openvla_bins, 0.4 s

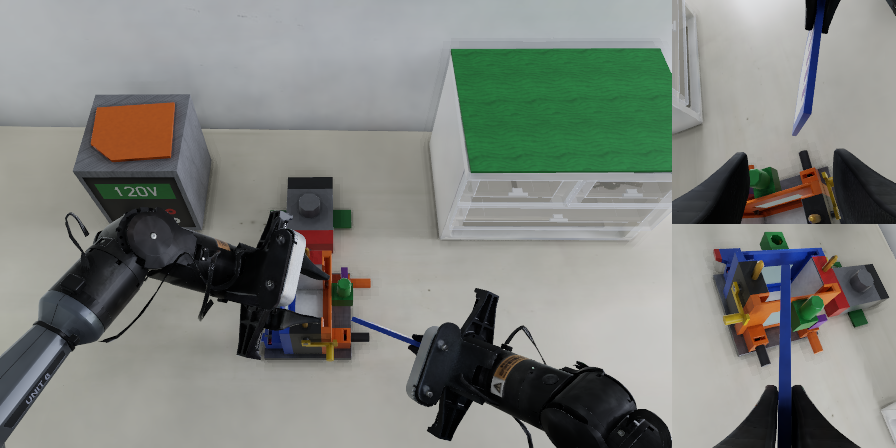R 103 147 650, -51 -8 86, 36 -92 13, 6. L -28 87 644, 72 31 62, -20 95 -24, 46. Camera 865, 0 -51 -86

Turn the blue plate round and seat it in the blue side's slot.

112 102 123 117 132 160 0 106 118 135 96 115 85 177
